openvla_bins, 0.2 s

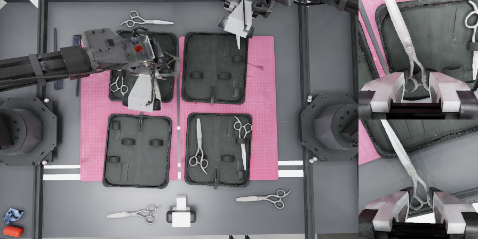R 173 -324 670, -1 -6 100, -95 -32 -3, 23. L -74 -143 638, -2 -6 100, -99 -15 -3, 25. Camera 700, 0 -5 -100

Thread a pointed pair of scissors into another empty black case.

128 128 128 128 128 128 0 137 111 133 129 128 143 0
